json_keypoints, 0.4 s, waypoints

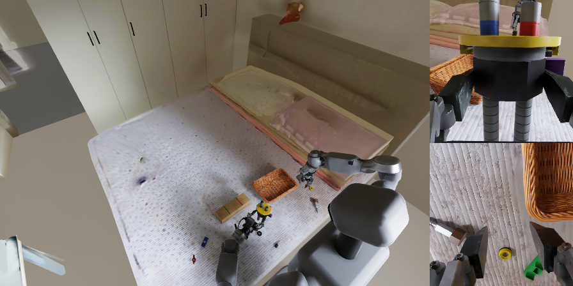R 391 -494 143, 0 -3 -100, 100 -8 0, 47. L 394 -92 190, 17 -98 2, -98 -17 10, 64. Camera 41 520 1495, 56 -40 -73, -58 -81 0
{"right": {"points": [391.0, -490.2, 262.7, 357.3, -491.3, 142.7, 423.9, -496.7, 142.7]}, "left": {"points": [372.8, 25.7, 187.8, 352.6, -99.6, 194.0, 435.0, -85.2, 185.4]}}

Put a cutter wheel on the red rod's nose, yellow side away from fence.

{"right": {"points": [366.7, -580.5, 176.0, 334.4, -611.5, 59.6, 402.3, -609.9, 60.1]}, "left": {"points": [372.8, 25.3, 188.2, 362.1, -98.4, 193.5, 425.3, -87.4, 186.9]}}
